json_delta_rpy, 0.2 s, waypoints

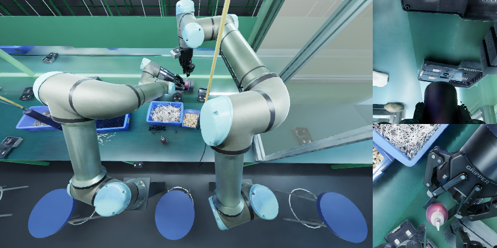R 696 13 257, 0 -1 -100, 80 60 0, 34. L 695 17 138, 0 -82 -58, 100 1 0, 37. Camera 75 4 756, 45 1 -89, 1 -100 0

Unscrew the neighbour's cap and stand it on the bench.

{"right": {"position": {"x": 0.0, "y": 0.0, "z": -55.0}, "rotation": {"roll": 0.0, "pitch": 0.2, "yaw": -0.3}, "grip": 0.38}, "left": {"position": {"x": 0.4, "y": -0.5, "z": 0.1}, "rotation": {"roll": 0.2, "pitch": -0.1, "yaw": -0.3}, "grip": 0.00}}
